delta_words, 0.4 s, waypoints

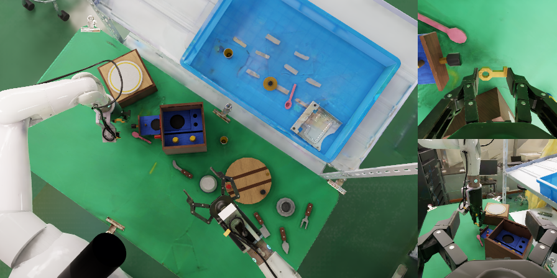R -35 1161 79, -65 11 76, 76 1 65, 93. L -333 1497 319, 0 100 1, -100 0 0, 42. Camera 1539, 0 99 16, 100 0 0

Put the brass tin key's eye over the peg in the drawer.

L left 26 up 24 near 40 tipnear 7 cw 9 tipleft 2 close 13
